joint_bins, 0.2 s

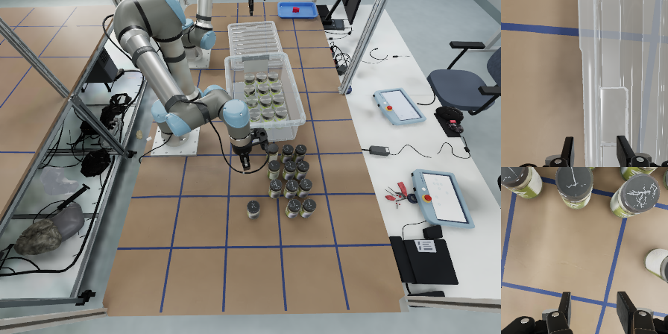R joints 36 -91 110 -111 -86 -66, 396 -668 215, 5 1 -100, 20 -98 0, 46. L joints -33 -113 -100 -58 90 51, 432 801 97, 0 -1 -100, 9 -100 1, 44. Camera 427 -1133 997, -1 50 -87, 100 -1 -2

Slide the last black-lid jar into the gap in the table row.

108 141 126 112 145 122 133 128 128 128 128 128 128 129
